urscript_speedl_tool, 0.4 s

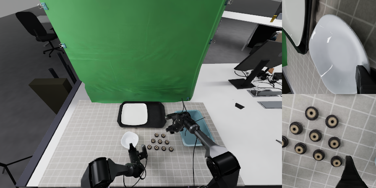R 219 777 382, -4 99 11, 96 1 28, 39. L -80 879 303, -23 64 73, 19 77 -61, 3. Camera 923, -1 72 69, 100 2 0

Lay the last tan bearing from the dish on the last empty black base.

speedl(in_tool([0.000, 0.000, 0.000, 0.00, 0.00, 0.00]), a=5) # right
rq_move(154) # right
speedl(in_tool([-0.001, 0.022, 0.017, 0.00, 0.01, -0.01]), a=5) # left
rq_move(255) # left
